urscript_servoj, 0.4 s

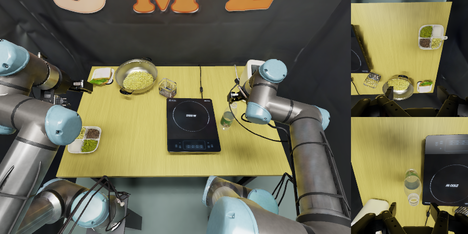R joints 69 -112 125 -122 -83 -20, 435 -293 269, 34 1 -94, -1 100 0, 71. L joints 71 -127 113 -102 -82 -16, 368 362 426, 47 0 -88, 2 100 1, 88. Camera -91 11 956, 54 -1 -84, -1 -100 1
servoj([1.2117, -1.9503, 2.1760, -2.1212, -1.4516, -0.3411]) # right
rq_move(50) # right
servoj([1.2423, -2.2175, 1.9668, -1.7865, -1.4261, -0.2709]) # left
rq_move(0) # left

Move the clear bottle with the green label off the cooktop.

servoj([1.2167, -1.9431, 2.1781, -2.1277, -1.4543, -0.3363]) # right
rq_move(51) # right
